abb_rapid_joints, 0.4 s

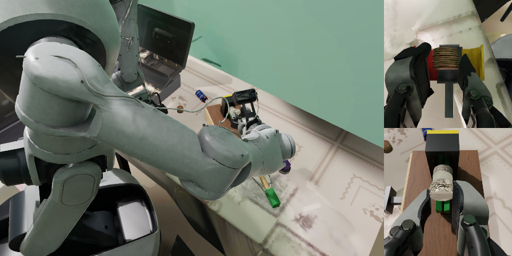R joints -20 -57 -12 -55 -49 -44 -31, 469 -52 129, 8 93 -35, 100 -8 -1, 22. L joints 20 -57 44 -108 41 25 5, 200 -13 51, 21 -76 -61, -98 -19 -9, 26. Camera 70 -662 844, 24 63 -74, 93 -36 0
T_ROB_R: MoveAbsJ [-19.6,-56.9,-11.9,-54.7,-48.7,-44.4,-31.2], vmax, fine, tool0;
T_ROB_R: g_MoveTo 21.9;
T_ROB_L: MoveAbsJ [19.8,-57.4,44.4,-107.6,41.3,24.6,5.0], vmax, fine, tool0;
T_ROB_L: g_MoveTo 26.2;

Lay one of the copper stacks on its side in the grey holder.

T_ROB_R: MoveAbsJ [-21.3,-59.9,-12.2,-49.9,-50.9,-44.2,-34.6], vmax, fine, tool0;
T_ROB_R: g_MoveTo 8.6;
T_ROB_L: MoveAbsJ [22.3,-59.6,43.7,-103.4,40.9,24.2,6.2], vmax, fine, tool0;
T_ROB_L: g_MoveTo 9.8;
